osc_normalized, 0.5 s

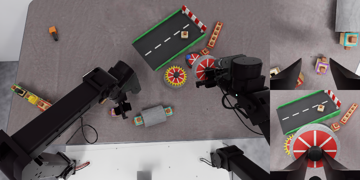R 312 -249 189, 68 12 -73, 17 -99 0, 24. L 242 71 98, 2 -19 -98, -97 -26 3, 52. Camera 76 32 765, 30 -1 -95, -5 -100 0

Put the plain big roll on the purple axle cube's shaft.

[0.000, 0.000, 0.000, 0.000, 0.000, 0.000, 1.00, -0.146, 0.191, -0.207, 0.218, 0.010, -0.331, -0.17]
